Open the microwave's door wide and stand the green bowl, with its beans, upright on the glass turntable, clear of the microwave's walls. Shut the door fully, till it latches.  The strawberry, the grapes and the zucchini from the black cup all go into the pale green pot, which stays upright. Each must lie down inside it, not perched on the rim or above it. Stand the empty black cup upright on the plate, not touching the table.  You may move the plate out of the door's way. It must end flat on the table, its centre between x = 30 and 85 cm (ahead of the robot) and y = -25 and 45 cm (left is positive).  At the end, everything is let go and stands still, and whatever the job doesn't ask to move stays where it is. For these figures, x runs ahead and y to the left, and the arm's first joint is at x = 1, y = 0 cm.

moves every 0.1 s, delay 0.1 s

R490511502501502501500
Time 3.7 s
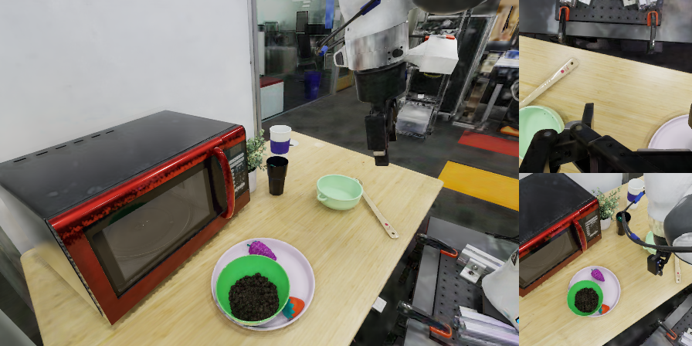C532 R561559358532595494450512414088e649467321

R479522504502504503500
R478523504502504503500
R475530504503505503495
R473534504503506503495
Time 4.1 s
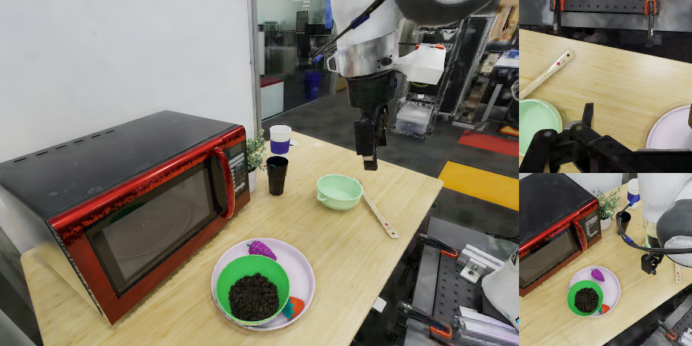C532 R557563359529595495448512415087e646467322

R470538505504507504500
R477531505504506503500
R478533506504506504492
R478535507505507504492
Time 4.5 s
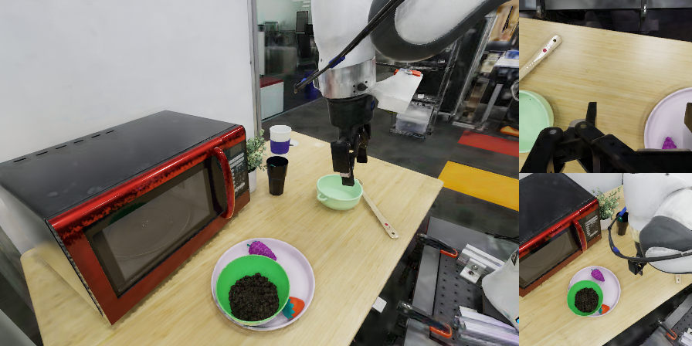C532 R548573360525597496443511418081e638466326

R476539508505507505494
R482532508505506503500
R483535508505506503487
R482537509505507504487
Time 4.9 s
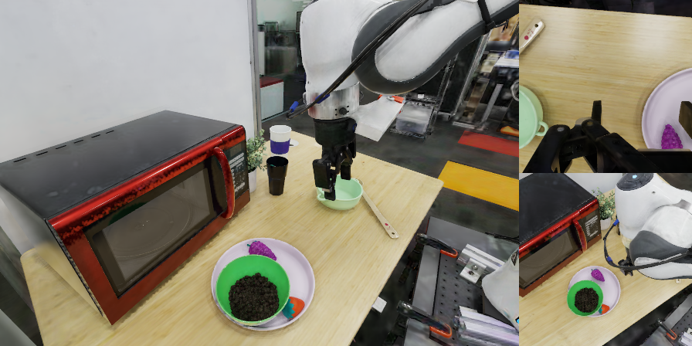C532 R541583361521598497438511422075e631467330

R480541509506507505487
R485534508505506503495
R485536508505506503484
R484538508505506504484
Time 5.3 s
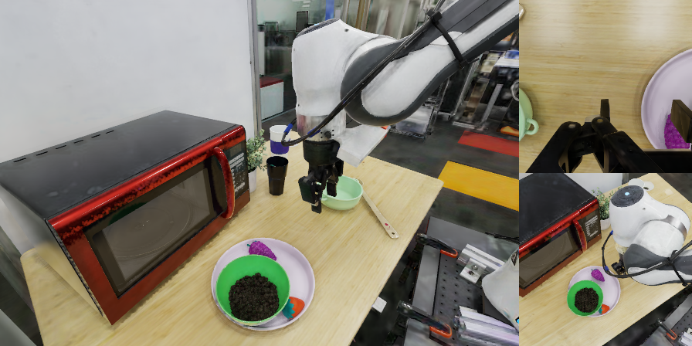C532 R536593362517599500434511426060e625468333

R483540508506507505487
R487535506505506504500
R489532505504505503485
R490527505503505503484
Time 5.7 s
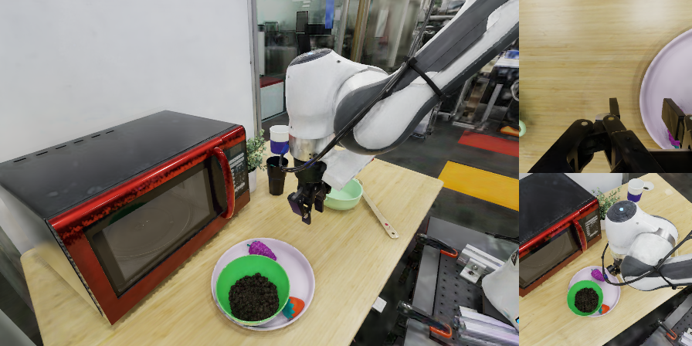C532 R531603363513599503430511430045e618470337

R491523506503504503486
R492520505503504503500
R493516505503503502500
R495513505503503502500
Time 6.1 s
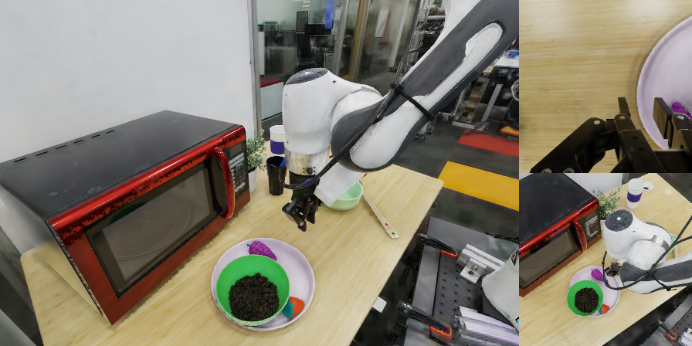C532 R528610364510599504427510433030e612472340

R495511505503503502500
R495510505502503502500
R495510505502502501500
R495510505502502501500
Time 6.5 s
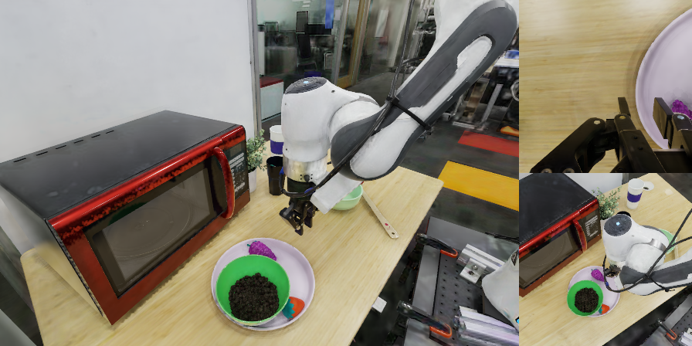C532 R526613364509599505425510434030e610473341

R496507505
R496504505
R497502505
R498500505
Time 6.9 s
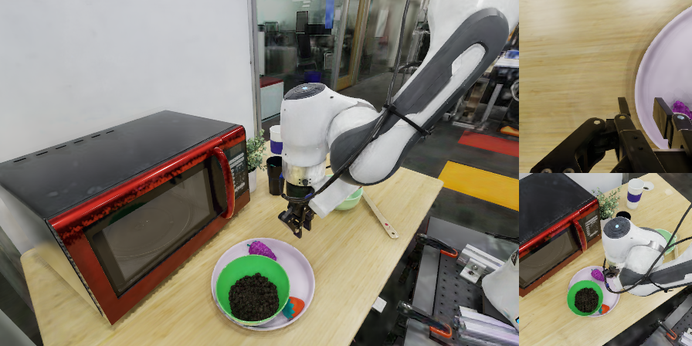C532 R526615364509599505425510435030e609473342

R498500505
R498500505
R498500504
R499501503
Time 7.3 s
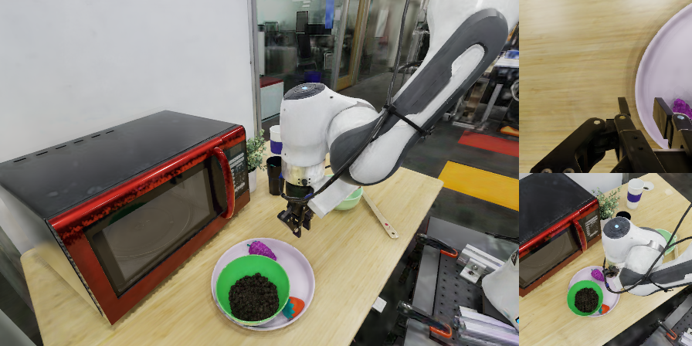C532 R526615364508599506425510435030e609474342

R500501502
hold
hold
hold
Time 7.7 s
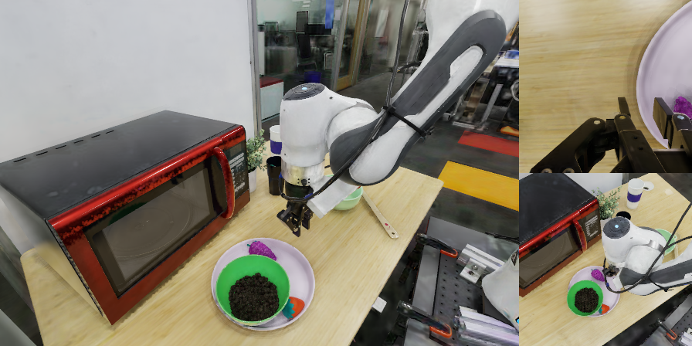C532 R525615365508599507424511436030e608474342

hold
R499513500
R498527499
R498541498
R498550497
R498541497
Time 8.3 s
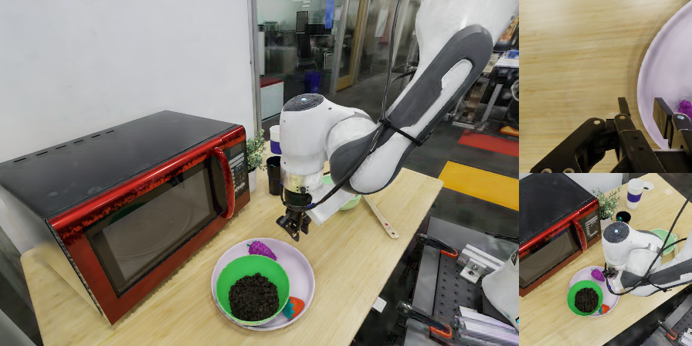C532 R525622365508599507424511436030e604476345

R497535497
R496528498
R496518498501500500494
R497510498501500500494
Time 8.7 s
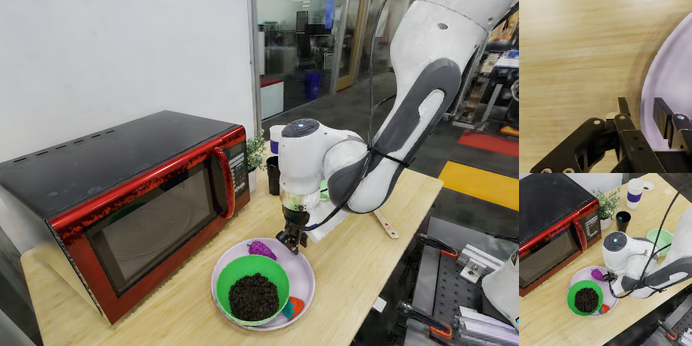C532 R525634365508599506424510436029e597481349

R498503498501500500495
R498499499
R499498499
hold
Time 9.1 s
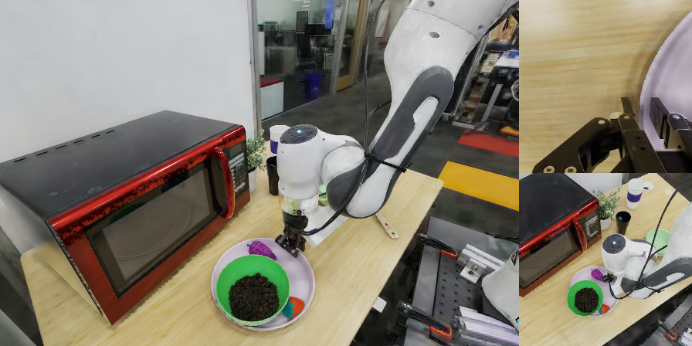C532 R525635365508599507424510436023e595482349

R501499498
hold
hold
hold
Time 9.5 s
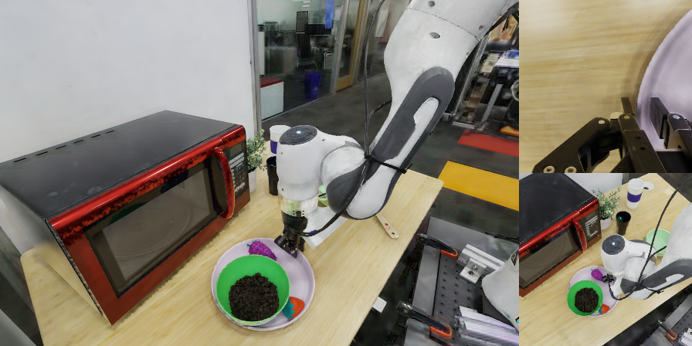C532 R524635364508599507424511436023e595482349

R501499501500500500476
R501499501500500500476
R501499500500500500479
R501499500500500500488
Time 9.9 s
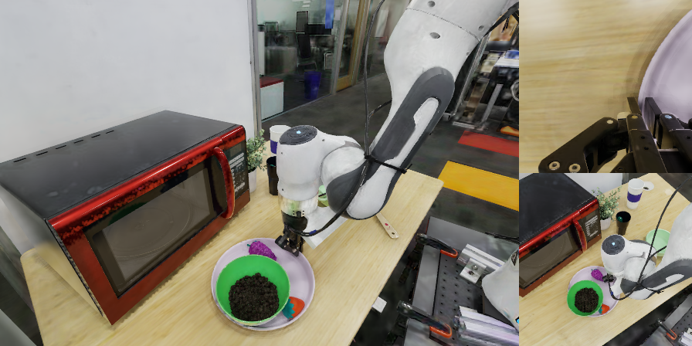C532 R524635365508599507424511436009e595482349

R501499500500500500494
R501499500500500500494
R501499500500499500494
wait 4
R505498502
R508498504
R515498508
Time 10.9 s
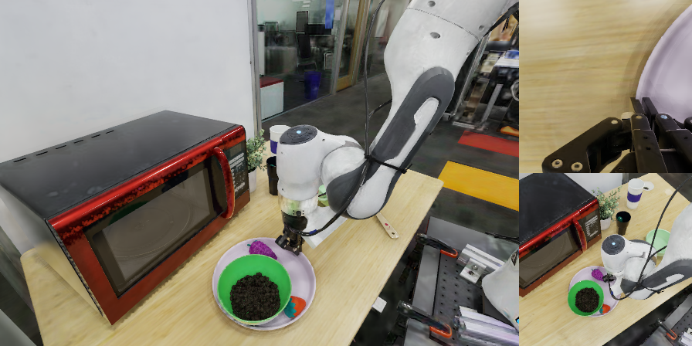C532 R524635365508599507424511436006e595482349

R521498512
R530498517
R535498521
R539498524
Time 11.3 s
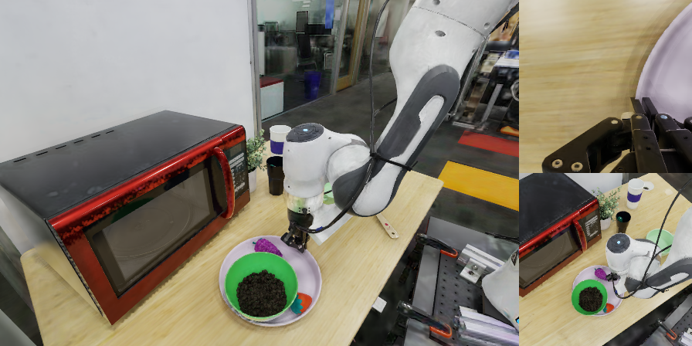C532 R529634368508599507424511436006e598481349

R541498524
R542497524
R542497523
R542497523
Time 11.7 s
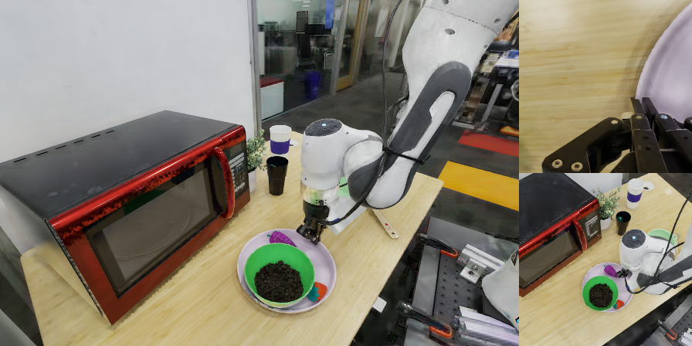C532 R539635375508599507424511436006e602479350

R541497523
R541497523
R540497523
R529497517
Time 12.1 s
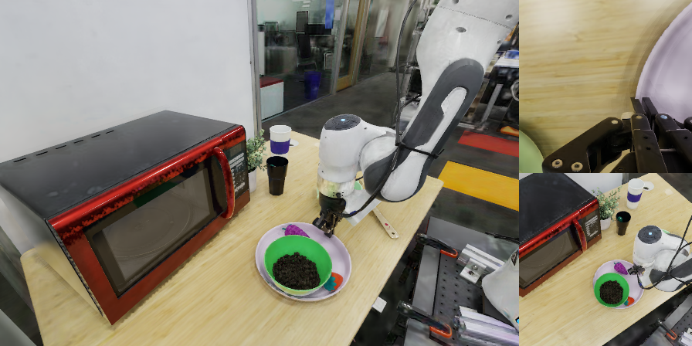C532 R551635381508599507424511436006e607477351

R526497515
R523498514
R522498514
R519498512
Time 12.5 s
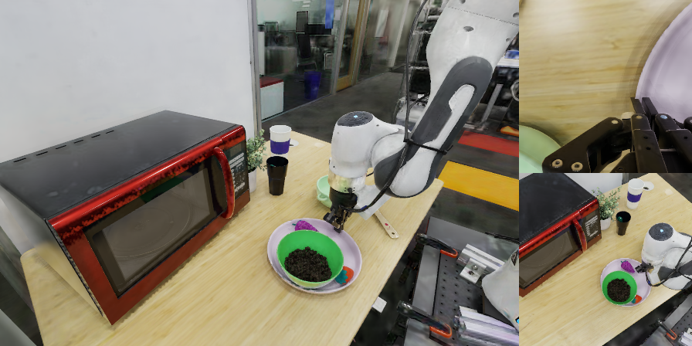C532 R559635386508599507424511436006e610475352

R517498511
R515498510
R514499510
R513499510
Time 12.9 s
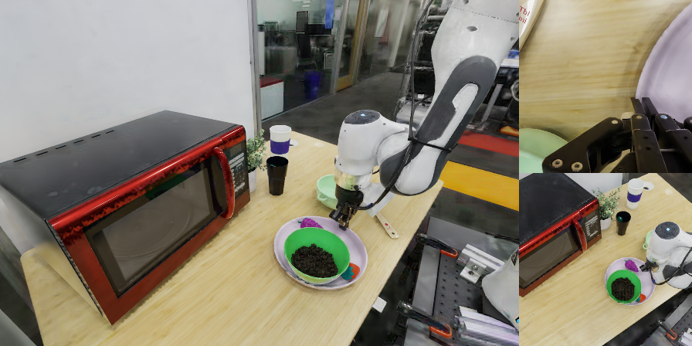C532 R563635388508599507424511436006e611475352

R512499510
R512499509
R512499509
R510499507
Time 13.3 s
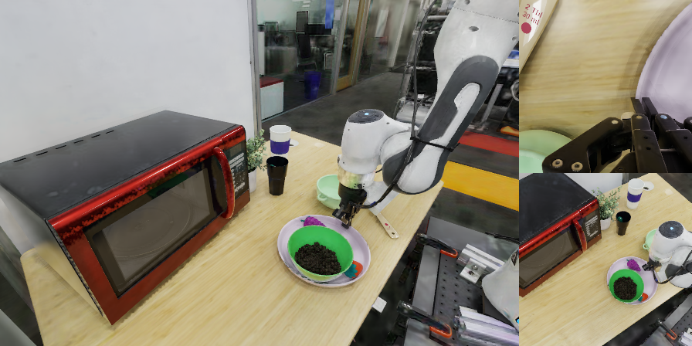C532 R564635390508599507424511436006e612475353

R508499506
R506499505499500500519
R505499505499500500519
R504499504499500500518
